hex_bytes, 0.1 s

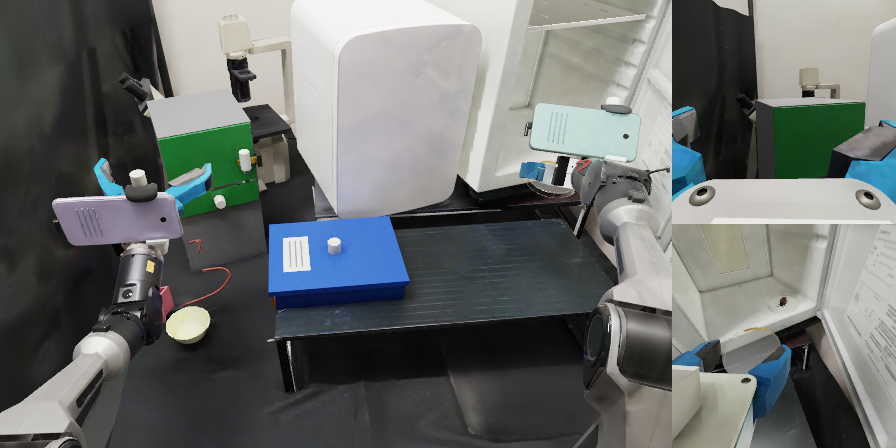R 402 471 757, 24 43 87, 96 0 -26, 88. L -307 412 714, -7 -28 96, 100 2 8, 135. Camera 744, 0 61 79, 100 1 0

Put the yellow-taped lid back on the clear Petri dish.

8848338BD7E983080F5F9800800800800800800000
